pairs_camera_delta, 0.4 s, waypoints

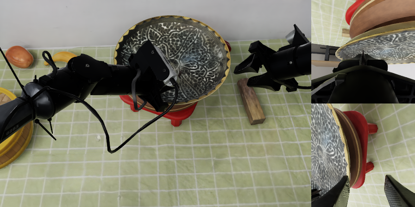R 204 -64 636, -56 14 82, 73 55 40, 41. L 36 -47 624, 75 -1 66, -43 -77 47, 5. Camera 709, -1 -52 -86

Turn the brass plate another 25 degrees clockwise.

R: position x=-21 y=-7 z=-12 rotation rx=-2.4 ry=-5.0 rz=+4.4 grip=-1 | L: position x=+0 y=+0 z=+0 grip=-5
